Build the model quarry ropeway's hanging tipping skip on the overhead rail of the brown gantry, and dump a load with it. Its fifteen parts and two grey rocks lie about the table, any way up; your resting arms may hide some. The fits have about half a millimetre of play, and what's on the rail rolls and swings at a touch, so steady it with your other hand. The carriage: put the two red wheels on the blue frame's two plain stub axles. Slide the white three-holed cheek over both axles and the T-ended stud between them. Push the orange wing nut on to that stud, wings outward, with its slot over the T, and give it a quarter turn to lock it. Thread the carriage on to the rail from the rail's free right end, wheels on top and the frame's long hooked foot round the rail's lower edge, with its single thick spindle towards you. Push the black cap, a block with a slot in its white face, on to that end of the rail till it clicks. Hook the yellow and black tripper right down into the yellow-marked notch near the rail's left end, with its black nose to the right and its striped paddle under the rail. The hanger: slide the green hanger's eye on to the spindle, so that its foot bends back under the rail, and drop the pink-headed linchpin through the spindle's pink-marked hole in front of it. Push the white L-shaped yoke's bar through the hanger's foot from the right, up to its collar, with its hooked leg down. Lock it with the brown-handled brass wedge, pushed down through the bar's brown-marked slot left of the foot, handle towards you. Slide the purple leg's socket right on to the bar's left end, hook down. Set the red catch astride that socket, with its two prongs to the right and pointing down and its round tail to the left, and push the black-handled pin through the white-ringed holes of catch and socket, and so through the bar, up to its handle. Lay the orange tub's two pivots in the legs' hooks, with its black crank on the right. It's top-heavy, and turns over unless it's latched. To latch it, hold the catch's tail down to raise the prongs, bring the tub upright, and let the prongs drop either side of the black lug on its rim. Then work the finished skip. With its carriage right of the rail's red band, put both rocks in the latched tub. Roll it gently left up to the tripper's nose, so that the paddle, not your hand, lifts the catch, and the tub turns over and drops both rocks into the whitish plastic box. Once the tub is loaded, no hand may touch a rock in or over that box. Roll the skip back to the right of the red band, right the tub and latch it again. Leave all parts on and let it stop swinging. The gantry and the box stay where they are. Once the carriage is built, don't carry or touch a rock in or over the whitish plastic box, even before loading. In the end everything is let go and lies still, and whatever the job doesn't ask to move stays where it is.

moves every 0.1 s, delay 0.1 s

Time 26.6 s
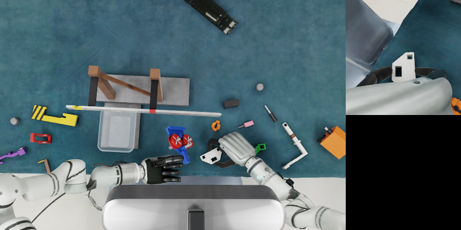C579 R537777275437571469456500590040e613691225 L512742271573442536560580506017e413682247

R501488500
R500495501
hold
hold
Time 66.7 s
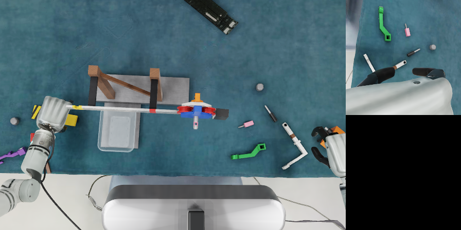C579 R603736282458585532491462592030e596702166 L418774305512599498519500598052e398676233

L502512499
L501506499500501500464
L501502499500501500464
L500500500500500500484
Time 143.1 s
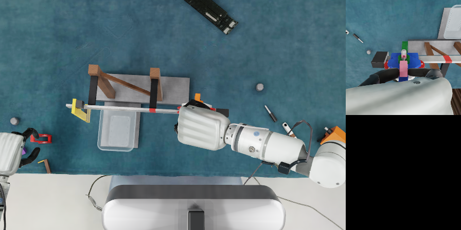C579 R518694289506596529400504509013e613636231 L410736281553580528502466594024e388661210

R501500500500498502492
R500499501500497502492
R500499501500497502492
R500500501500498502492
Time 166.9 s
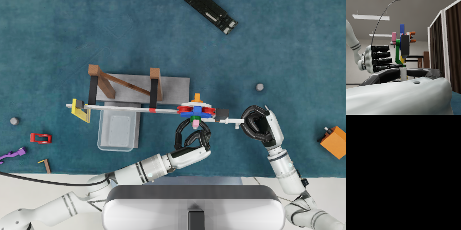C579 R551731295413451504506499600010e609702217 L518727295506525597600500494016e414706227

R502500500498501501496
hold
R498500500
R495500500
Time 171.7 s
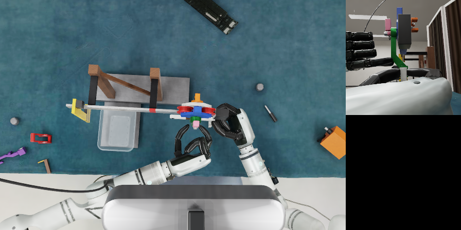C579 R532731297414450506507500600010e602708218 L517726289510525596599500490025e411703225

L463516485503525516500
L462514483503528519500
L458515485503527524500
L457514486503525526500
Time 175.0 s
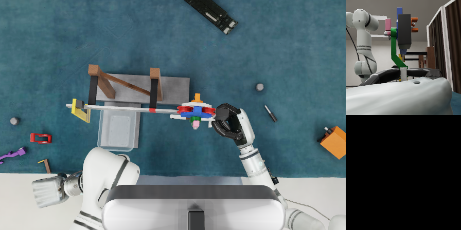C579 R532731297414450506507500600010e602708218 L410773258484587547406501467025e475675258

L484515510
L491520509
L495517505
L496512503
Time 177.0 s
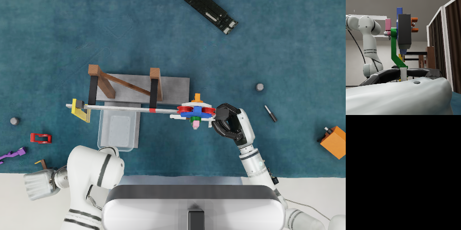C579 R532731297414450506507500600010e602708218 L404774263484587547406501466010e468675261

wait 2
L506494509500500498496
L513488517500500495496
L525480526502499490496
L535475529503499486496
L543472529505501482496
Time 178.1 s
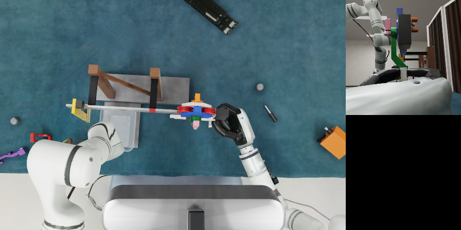C579 R532731297414450506507500600010e602708218 L431757278521583551413540471010e461641261

L554471507506505476496
L555472504505506476496
L555472503506506476496
L555473499505506476496
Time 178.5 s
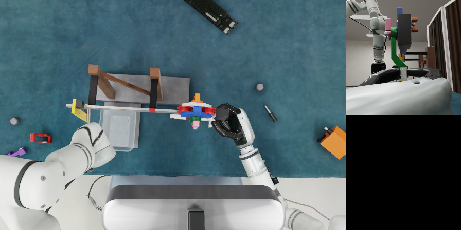C579 R532731297414450506507500600010e602708218 L453745280551567553430569481009e450625253

L554473497505506476496
L555474497505506476496
L555475496505506476496
L555476496505505476496
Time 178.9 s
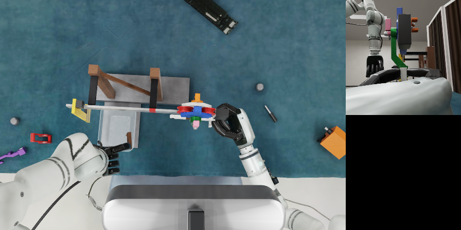C579 R532731297414450506507500600010e602708218 L476734278576542550456589492009e440618247

L555477496505505476496
L552479498504504478496
L548481498502503480496
L538487504501502485496
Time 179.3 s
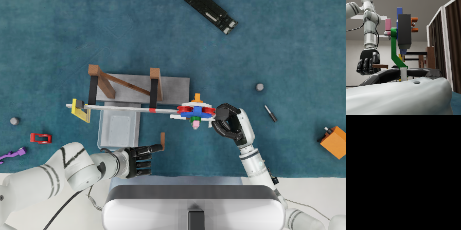C579 R532731297414450506507500600010e602708218 L499725277588511546487599501009e434619246

L529492510501501489496
L518496516500500495496
L510499516
L503501509
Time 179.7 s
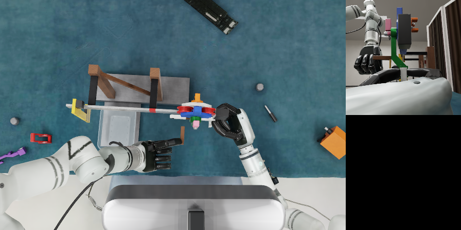C579 R532731297414450506507500600010e602708218 L509721281590500544499600502009e432625250

L500502501
L499502499
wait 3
L501501502
L502500505501500500496
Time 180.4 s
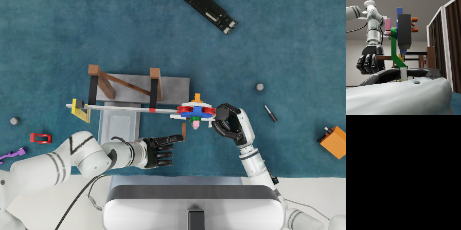C579 R532731297414450506507500600010e602708218 L510722283590500544499600501009e432626251

L503499506
L503499506
L503499506500501499496
L503499506
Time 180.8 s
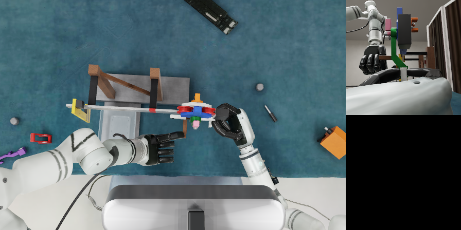C579 R532731297414450506507500600010e602708218 L511722285590499544499600502009e432627252

L502500506
L503500505
L503500505
L503500506501500499496
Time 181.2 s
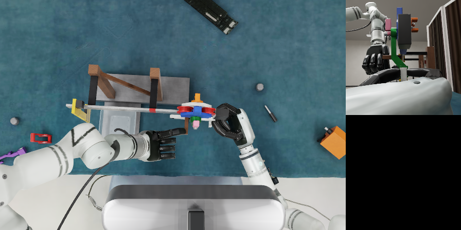C579 R532731297414450506507500600010e602708218 L512722287590499544500600502009e432629253

L502502504
L501505502
L500506501
L500506501
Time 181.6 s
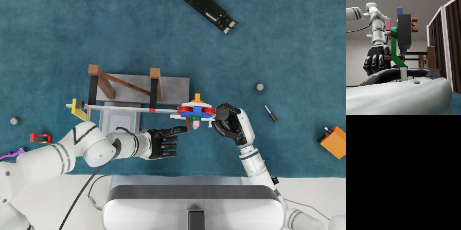C579 R532731297414450506507500600010e602708218 L513723288590498544501600503009e432630254

L499504500
hold
hold
hold
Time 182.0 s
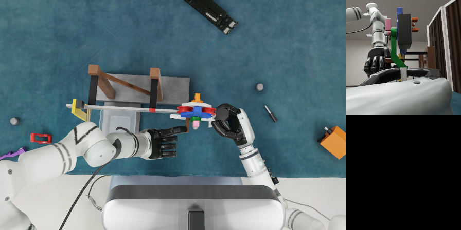C579 R532731297414450506507500600010e602708218 L513724289590498544501600503009e432631254

L500504500
L500506500
L500504500
L501504500500500501496
L501506500
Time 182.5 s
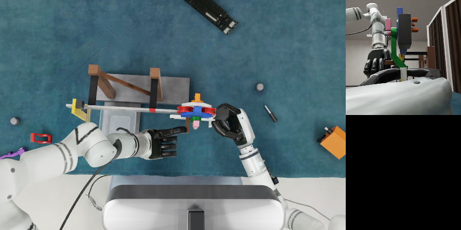C579 R532731297414450506507500600010e602708218 L513726289590498544501600503009e433632255

L501504500
L501504500
L501506500
L500505500
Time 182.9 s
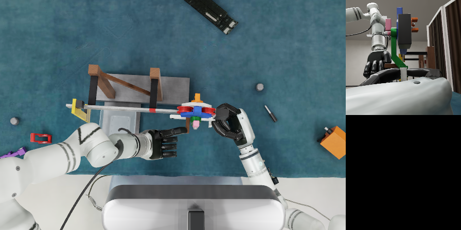C579 R532731297414450506507500600010e602708218 L513727289590498544500600503009e434632256

L499503499
L499502499
L499502499
L499502499
L499502499
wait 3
L499500500500500501523
L499500500500500501523
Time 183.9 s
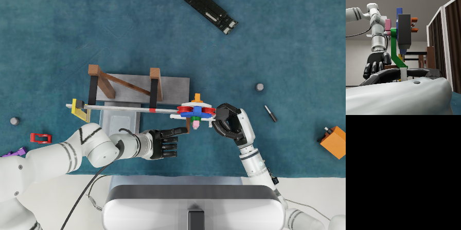C579 R532731297414450506507500600010e602708218 L513728289590498544500600503010e435633256

L500500500500500501512
L503497501
L502498501
hold
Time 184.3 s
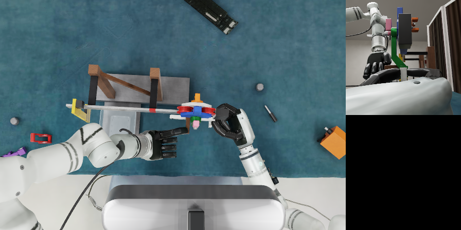C579 R531731297414450506507500600010e602708218 L513729288590500544499600503020e435632256

hold
L488499495
L476500489
L458508490506503500517
L447513492512506500517
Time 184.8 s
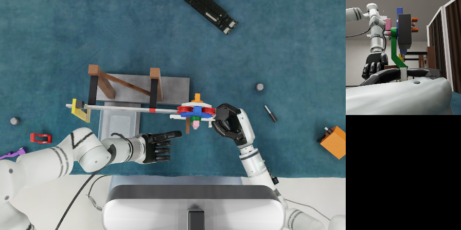C579 R532731297414450506507500600010e602708218 L507729285591498542499600505024e430632254

L437515494514505502509
L437514495516505503500
L437513495517504505500
L438513494517503507500
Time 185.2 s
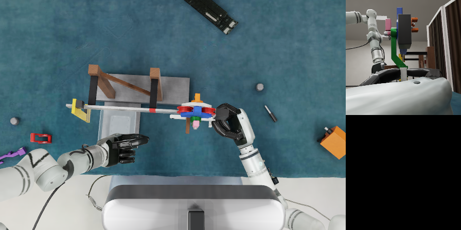C579 R532731297414450506507500600010e602708218 L482734282595494532497596527034e418633248

L438511496518502509500
L437512497517501511500e479509487
L438512497516501515500
L438513497516501517500
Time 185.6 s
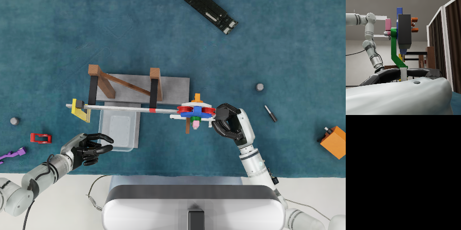C579 R532731297414450506507500600010e602708218 L457740280597502524486584552034e412635244

L439513498515501519500
L440514497514503521500
L442515497514504523500
L443517496513504525500
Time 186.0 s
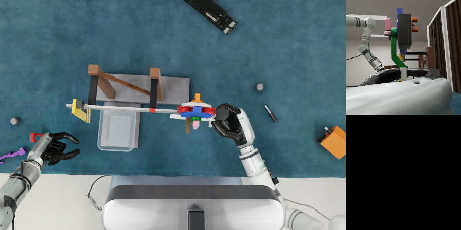C579 R532731297414450506507500600010e602708218 L432745279594526520467563571034e406640241

L446518497512504526500
L448518498512505528500
L451520497512505529500
L452522496511505529500e487541490
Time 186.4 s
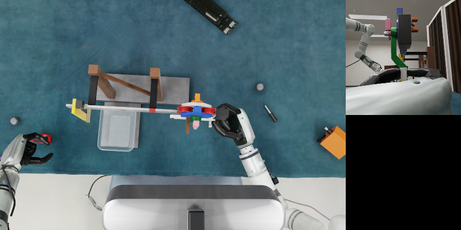C579 R532731297414450506507500600010e602708218 L410753278578559520455532584034e402651240

L455524496511505530500e489548487
L458524498512504531500
L465524497512503529500
L470523497511503527500
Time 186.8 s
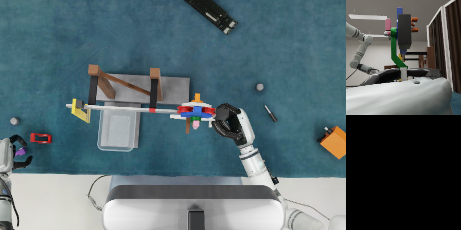C579 R532731297414450506507500600010e602708218 L391762277546585526457495590034e398671235

L477521496509502522500
L483517497507501517500
L488513497505501512500
L492509498504500508500
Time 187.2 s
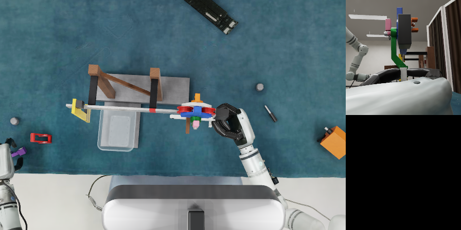C579 R532731297414450506507500600010e602708218 L382769277519591536465472589034e401689228

L496505498502500504500
L499502499
hold
hold
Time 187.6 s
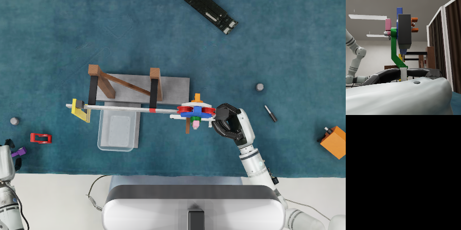C579 R532731297414450506507500600010e602708218 L380771277514591539467468589034e402694226

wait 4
L501506501
L502512503
L502516504
L502516504500498500500
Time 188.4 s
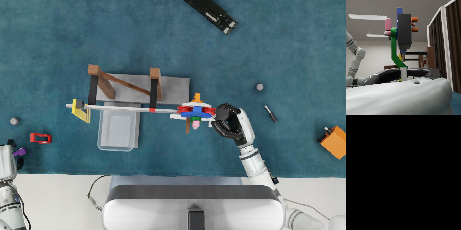C579 R532731297414450506507500600010e602708218 L381774278514591539468468589034e403696225

L502513503
L502511503
L499507502500500500479
L499506500500500499479
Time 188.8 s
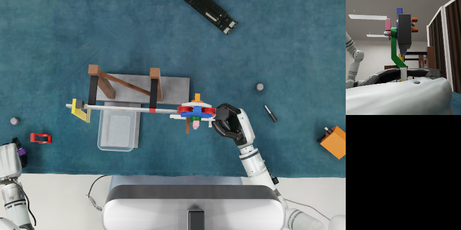C579 R532731297414450506507500600010e602708218 L381779279514591539466467588032e406700223

L500503499500499500481
L501502499499500500491
L501501500499500499493
L500501500499500500493
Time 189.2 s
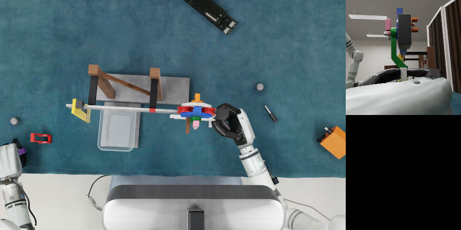C579 R532731297414450506507500600010e602708218 L381780279514591539466467588018e407701223

L500501500500500500493
L501494500
L500486499
L499478502
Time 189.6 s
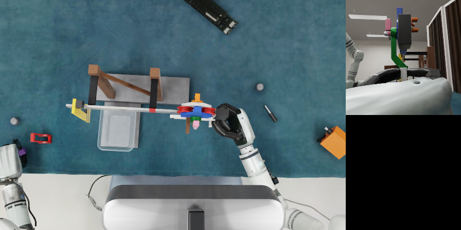C579 R532731297414450506507500600010e602708218 L382779278514591538466469588018e406700224

L498476504
L499485503
L499493502
L500498501
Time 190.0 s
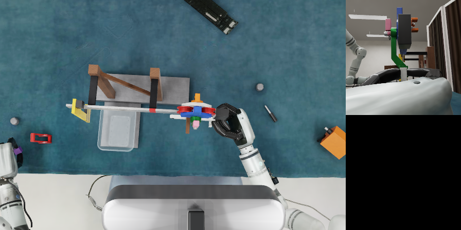C579 R532731297414450506507500600010e602708218 L381773279514591538466468588018e403694227

L500498502
L500498502
L500498502
L499498501
hold
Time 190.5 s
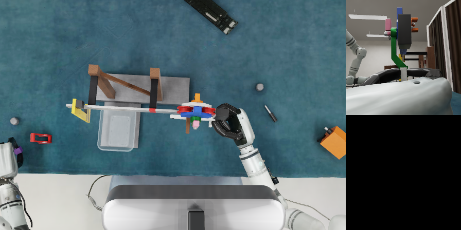C579 R532731297414450506507500600010e602708218 L381772279514591539466468588018e403694227

hold
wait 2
L511494499500503496490
L522487499501505492490
L535477499502509487490
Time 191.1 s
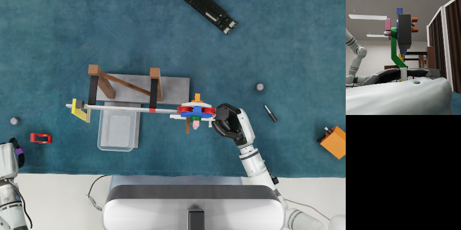C579 R532731297414450506507500600010e602708218 L384771278519590538467469589018e402692228

L545471498503512483490
L550469498503513481490
L554469497502513479490
L556470497502514478490
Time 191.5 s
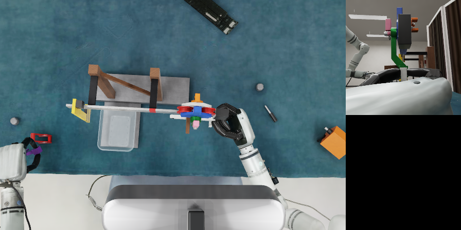C579 R532731297414450506507500600010e602708218 L403759277548580536474474593018e400685231

L556472498502514477490e495485502
L557475498501513476490e496490500
L557477498500511475490
L558481499500511474490
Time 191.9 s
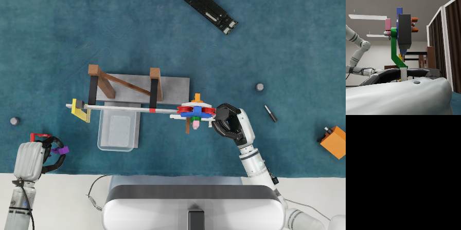C579 R532731297414450506507500600010e602708218 L427748276578557526483480596018e399680232

L560483501500511474490
L561486502500511473490
L561488504500510472490e512521503
L560492508500510473490e517526503
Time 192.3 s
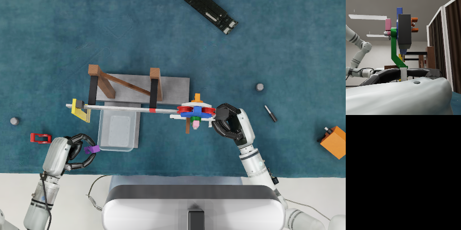C579 R532731297414450506507500600010e602708218 L452740277597521512491485598018e404685236

L560493511500510473490
L560495519499511475490
L559495525499511477490
L550492533499512485490
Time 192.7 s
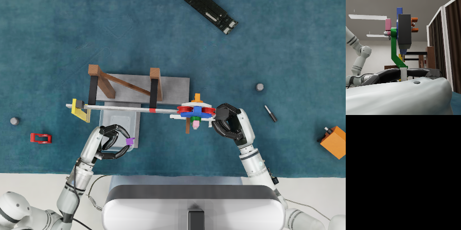C579 R532731297414450506507500600010e602708218 L476737283598482497501488599018e413695239

L543490535498514492490
L533488534499513498490
L527488528498512501490
L522492516499507502490
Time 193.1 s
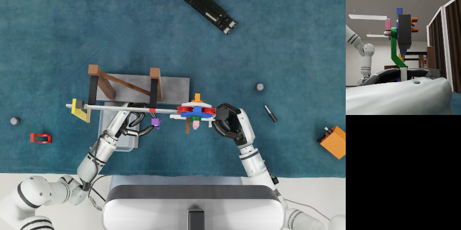C579 R532731297414450506507500600010e602708218 L492732296593470480518490598018e424695247

L521497506
L512501500
L504501501
hold
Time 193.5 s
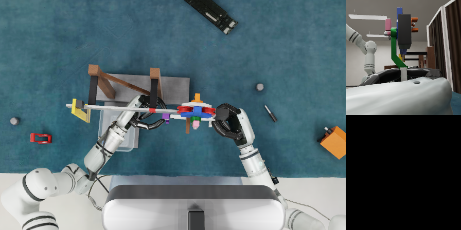C579 R532731297414450506507500600010e602708218 L498731299593472476522490597018e427692251

hold
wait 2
L499500500499500500490
L498499500498501501490
L497499500
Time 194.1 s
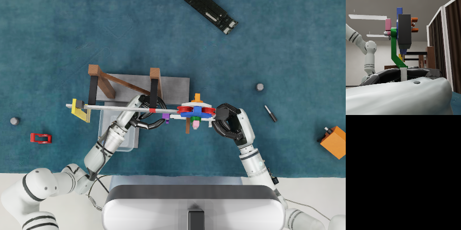C579 R532731297414450506507500600010e602708218 L498731299593472476522492597018e427692251

L497499499498501502490
L502500498
L505500500
L504500500
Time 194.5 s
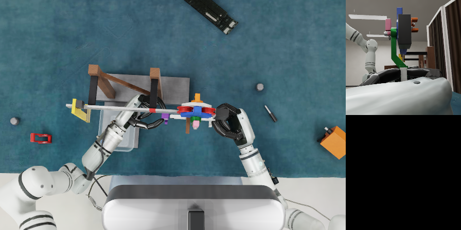C579 R532731297414450506507500600010e602708218 L498731299593473476523494597018e426690252

L504500499
L506500499
L505500499
hold
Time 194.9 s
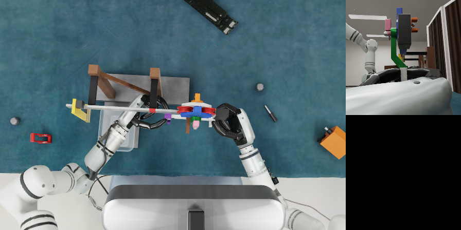C579 R532731297414450506507500600010e602708218 L500731299593473476524494597018e427690253

hold
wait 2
L503500500
L505500500
L504500500
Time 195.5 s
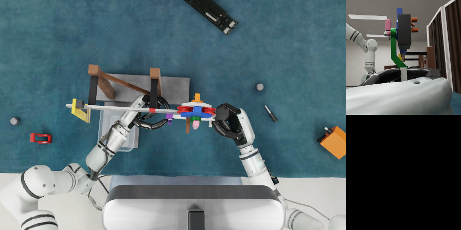C579 R532731297414450506507500600010e602708218 L501731299593473476524494597018e427690253

L504500500
L506500500
L505500500
hold
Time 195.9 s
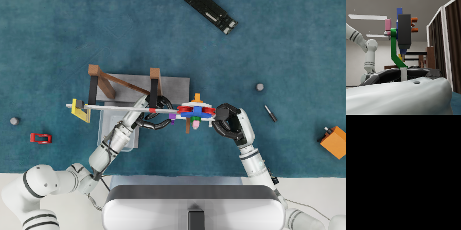C579 R532731297414450506507500600010e602708218 L503731299593473476523494597018e428690253

hold
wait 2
R499500499501500500523 L501500499500500500524
R499500499501500500523 L501500499500500500524
R499500499500500500512 L500500499500500500512
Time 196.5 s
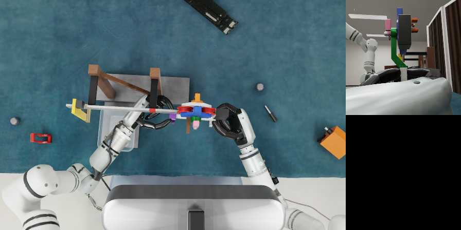C579 R532731297414450506507500600015e602708218 L503731299593473476523494597023e429690253

R502500501500501500505
R502501501
R502501501
hold
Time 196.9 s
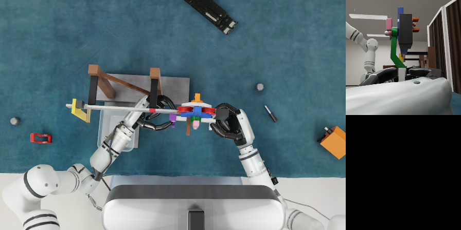C579 R531731297413450506507500600021e602708218 L503731299593473476523494597029e428690253

R512506500 L487504503
R522512499500500499500 L475508505
R534512495503502485500 L466514489499492504516
R542507491505503473500 L463518471498485506516
